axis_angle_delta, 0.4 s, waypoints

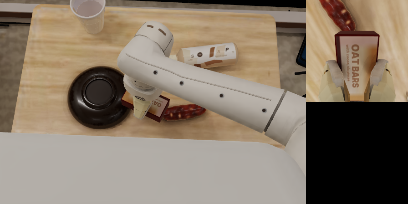R 497 -4 106, 0 0 -100, -91 42 0, 70. Camera 146 -39 1074, 34 1 -94, 3 -100 0

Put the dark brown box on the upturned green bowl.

position: 3.9 11.9 0.0; rotation: 0.00 0.00 1.00 23.2; gripper: 3.0
